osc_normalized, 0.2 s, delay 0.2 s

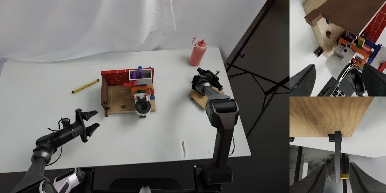R 522 -417 57, 50 -63 -59, 78 63 -1, 31. L 249 217 164, 60 -64 -48, 61 -1 79, 61. Camera -7 -10 940, 42 0 -91, -3 -100 -1

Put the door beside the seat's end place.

[0.018, -0.019, -0.019, 0.000, 0.000, 0.000, 0.37, 0.000, 0.000, 0.000, 0.000, 0.000, 0.000, -0.24]
